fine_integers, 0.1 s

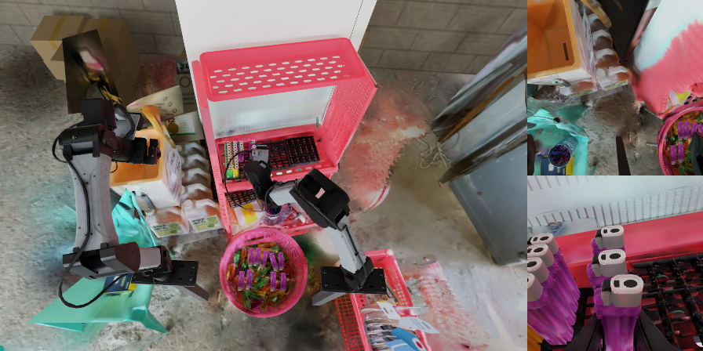R 432 37 48, 92 19 -34, 14 -98 -15, 21. L 272 347 303, 47 -2 -88, -2 -100 1, 98. Camera -161 -19 981, 48 2 -88, 4 -100 0
43236,3660,4831,-24172,-504,-16618,2098,27167,34680,30323,30307,-236,7580,9810

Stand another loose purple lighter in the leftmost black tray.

43019,4078,4109,-24343,-1117,-17316,1466,27185,34673,30345,30303,-252,7600,9820
